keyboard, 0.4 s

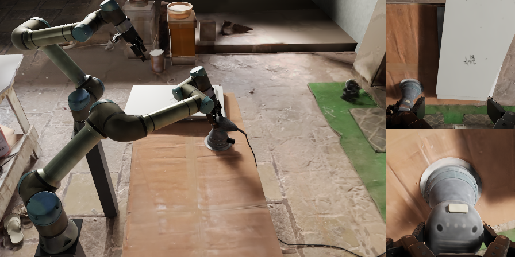R 139 1072 1287, 38 91 -14, 34 0 94, 81. L -251 789 1494, 47 88 6, -8 -3 100, 88. Camera 1212, 0 65 76, 100 0 0

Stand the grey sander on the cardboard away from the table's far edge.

R> x40
